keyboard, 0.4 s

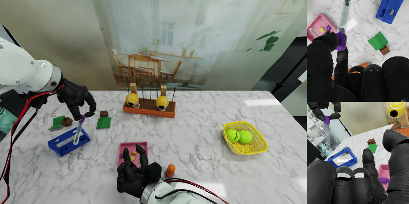R -76 426 179, -6 3 100, 88 -47 7, 33, tips 1 -121 200, -1 -165 191, -10 -130 105, 7 -131 92, 23 -123 99. L -235 358 253, 14 83 -54, 7 53 84, 13, tips -16 133 203, -26 159 188, -21 130 100, -12 126 85, 11 123 92. Camera 611, 0 74 68, 100 0 0

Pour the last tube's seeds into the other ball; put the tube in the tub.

R> a1 r8 s9 i8 q2 z4 L> d43 r4 w1 k14 q3 l7 x13
